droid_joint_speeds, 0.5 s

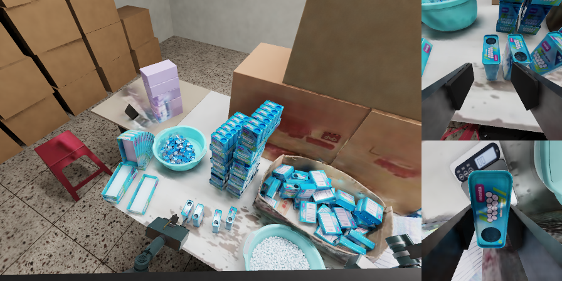R joints -33 43 -50 -88 34 25 -40, 193 -533 140, 0 0 -100, 75 66 0, 33. L joints -76 -85 139 -68 77 25 -87, 448 138 124, 71 -30 -64, -39 -92 0, 47. Torso joints 305. Base. Camera 106 -1 1044, 67 -1 -75, -1 -100 0

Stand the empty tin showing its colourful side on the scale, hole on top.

[-0.06, 0.02, 0.04, 0.04, -0.04, 0.01, 0.02, 0.64, 0.00, 0.00, 0.00, 0.00, 0.00, 0.00, 0.00, 0.43, 0.000, 0.000, 0.000, 0.000]
